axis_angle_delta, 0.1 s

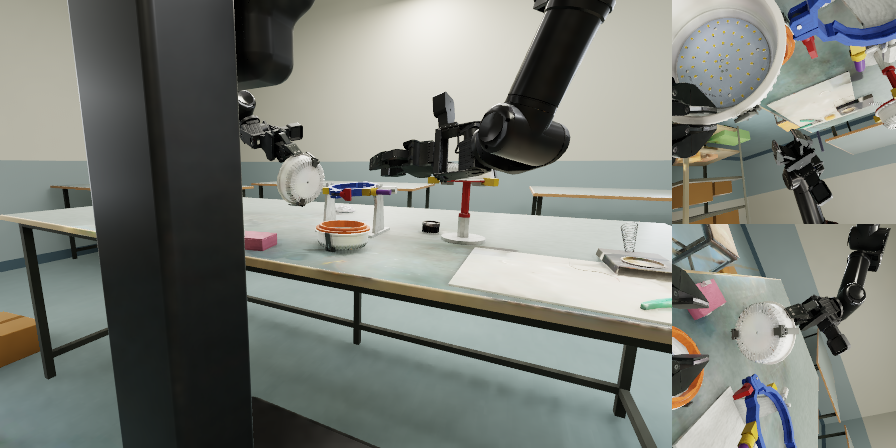R 256 -171 204, 21 96 -17, 91 -26 -32, 39. L 299 93 234, -26 -90 -36, -35 -26 90, 8. Camera -479 -451 212, 87 47 -18, 47 -88 0

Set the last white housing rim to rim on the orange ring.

right position: -0.2 1.4 -0.2; rotation: 0.85 0.44 -0.28 3.6; gripper: 4.0
left position: 0.1 -2.3 1.9; rotation: -0.76 0.54 0.37 9.6; gripper: 0.0
